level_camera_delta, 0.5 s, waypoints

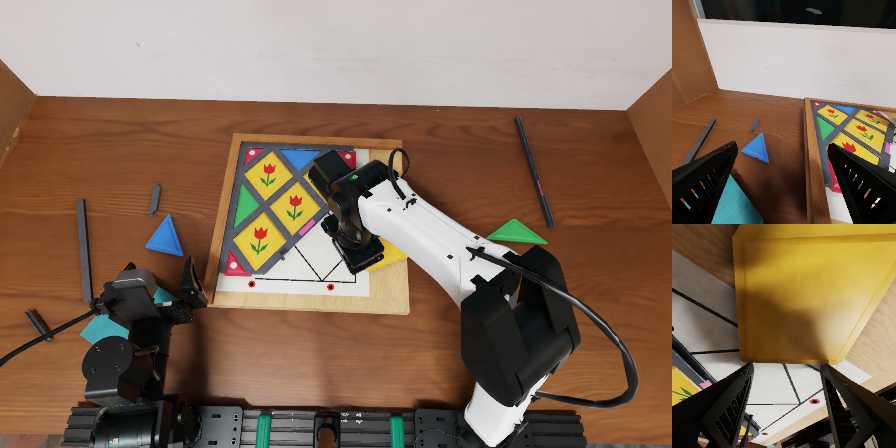R 36 660 257, -4 100 2, 51 3 -86, 67. L -276 577 197, -11 13 99, 99 -5 12, 91. Camera 751, 1 90 43, 100 -2 0

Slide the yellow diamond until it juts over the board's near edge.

R492499492497500497501 L500500500
